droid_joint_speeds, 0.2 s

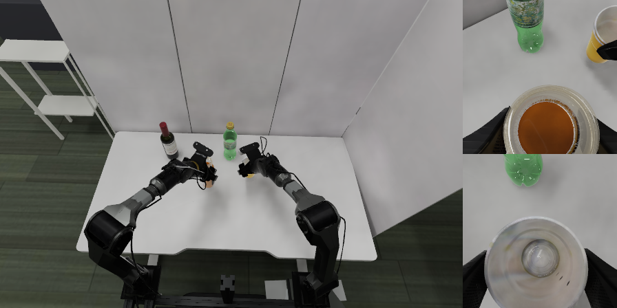R joints 28 113 -82 -2 33 2, 440 -76 126, 47 25 -85, 47 -88 0, 73. L joints -30 93 -69 2 32 1, 381 91 195, 52 -31 -79, -52 -86 0, 53. Camera -112 -16 1055, 55 2 -84, 5 -100 1

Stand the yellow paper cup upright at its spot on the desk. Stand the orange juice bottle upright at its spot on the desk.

[0.09, 0.00, -0.01, -0.03, 0.02, 0.03, 0.28, 0.28, 0.28, -0.44, -0.05, 0.15, 0.02, 0.58]
